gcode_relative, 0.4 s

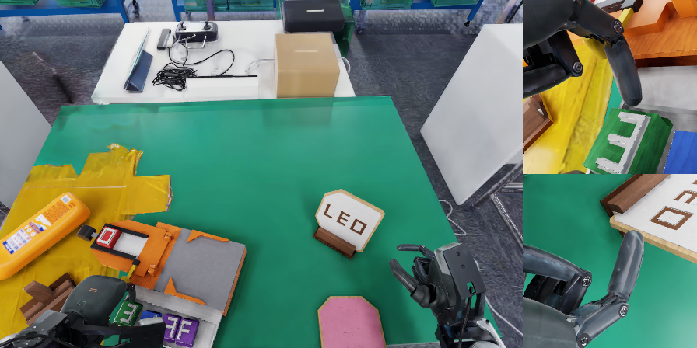R 370 -306 151, 55 78 -30, 74 -62 -27, 36, tips 79 128 64, 55 134 144, 33 95 74, 11 104 76, -11 113 68. L 299 257 51, 1 -1 -100, -91 41 -2, 47, tips 52 -122 99, 2 -144 152, -10 -96 73, -31 -98 75, -50 -97 68. Camera 153 -23 734, 59 -2 -81, -2 -100 1

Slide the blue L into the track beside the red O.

T1 G91 G1 X0.0 Y0.0 Z0.0 A0.0 B0.0 C0.0 S40.0
T2 G91 G1 X-17.9 Y-32.7 Z28.0 A-7.0 B3.2 C4.5 S52.3
